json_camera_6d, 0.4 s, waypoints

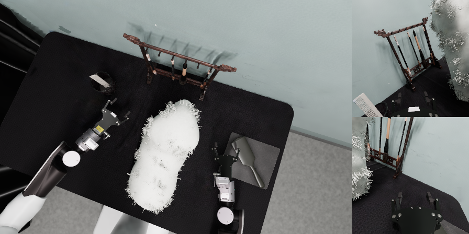R 201 116 856, 3 -98 20, 95 -4 -32, 68. L -219 -39 848, 67 -72 19, 66 69 31, 66. Camera 972, 0 -7 -100
{"right": {"position": [0.201, 0.116, 0.856], "rotation": [-0.324, -0.196, -0.926, 0.946, -0.040, -0.322], "gripper": 0.068}, "left": {"position": [-0.219, -0.039, 0.848], "rotation": [0.349, 0.083, -0.933, 0.657, 0.688, 0.307], "gripper": 0.066}}

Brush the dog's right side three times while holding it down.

{"right": {"position": [0.239, 0.147, 0.851], "rotation": [-0.324, -0.321, -0.890, 0.946, -0.139, -0.294], "gripper": 0.062}, "left": {"position": [-0.204, 0.007, 0.783], "rotation": [0.360, 0.073, -0.930, 0.520, 0.812, 0.264], "gripper": 0.052}}
